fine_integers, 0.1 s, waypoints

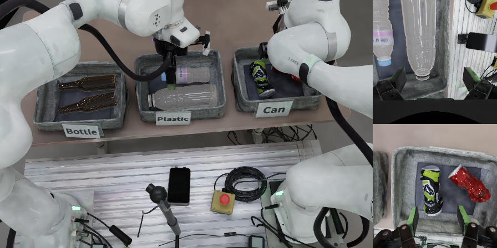R 392 -336 162, 17 3 -99, 16 -99 0, 65. L 332 -4 170, -28 0 -96, -96 -1 28, 87. Camera -188 -17 1033, 39 -3 -92, -7 -100 0
39162,-33576,16245,-31069,-2459,-2677,6467,33159,-436,17045,20835,-20584,-2955,8678

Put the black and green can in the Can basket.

done
